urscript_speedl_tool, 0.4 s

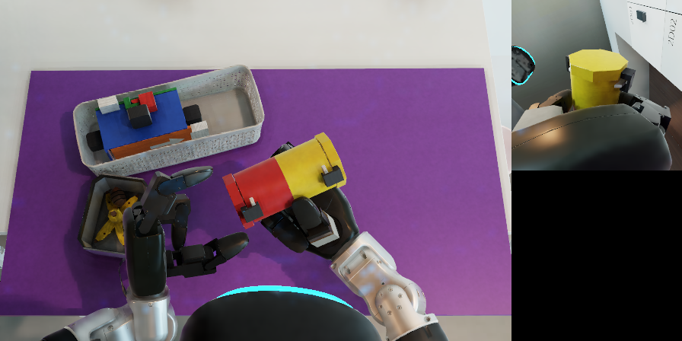R 25 649 250, -32 -94 11, -31 22 93, 54, tips -32 50 137, -33 114 128, -56 41 57. L -45 652 217, 91 -15 40, -38 -69 61, 76, tips 11 39 133, 9 128 137, 44 42 57. Camera 855, -1 93 37, 100 1 0

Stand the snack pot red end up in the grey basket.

speedl(in_tool([0.000, 0.000, 0.000, 0.00, 0.00, 0.00]), a=5) # right
rq_move(227) # right
set_thumb([0.000, 0.000, 0.000]) # right
set_index([0.000, 0.000, 0.000]) # right
set_middle([0.000, 0.000, 0.000]) # right
speedl(in_tool([-0.002, -0.004, 0.027, 0.00, -0.01, 0.01]), a=5) # left
rq_move(36) # left
set_thumb([0.000, 0.000, 0.000]) # left
set_index([0.000, 0.000, 0.000]) # left
set_middle([0.000, 0.000, 0.000]) # left
